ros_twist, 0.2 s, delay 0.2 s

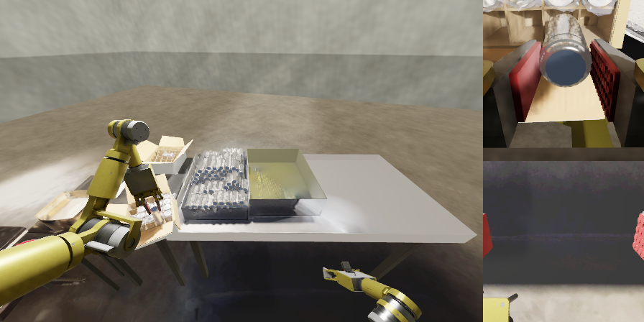R 373 -419 -79, 54 0 -84, -1 -100 0, 83. L 503 371 190, -12 -6 -99, 43 -90 1, 32. Base. Camera 57 0 760, 81 0 -58, 0 -100 0

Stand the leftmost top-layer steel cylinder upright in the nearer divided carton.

right_twist: {linear: {x: 0.000, y: 0.000, z: 0.000}, angular: {x: 0.00, y: 0.00, z: 0.00}}
right_gripper: {position: 0.083}
left_twist: {linear: {x: -0.006, y: -0.001, z: -0.037}, angular: {x: -0.01, y: 0.02, z: 0.01}}
left_gripper: {position: 0.000}
cmd_vel: {linear: {x: 0.000, y: 0.000}, angular: {z: 0.00}}
